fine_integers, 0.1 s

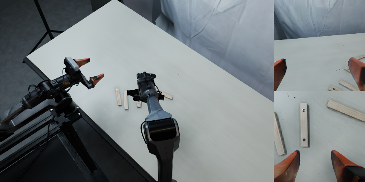R 268 34 93, 20 15 -97, 56 -83 -1, 47. L 181 272 202, 98 -14 -17, -15 -99 -2, 100. Camera -161 -305 1074, 38 35 -86, 68 -73 0
26812,3395,9280,-28988,-8921,-3621,4694,18119,27193,20164,23331,-1878,19678,9980

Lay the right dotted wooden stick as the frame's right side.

26354,7545,6650,-28921,-9721,-3478,4672,18119,27193,20165,23330,-1878,19679,9980
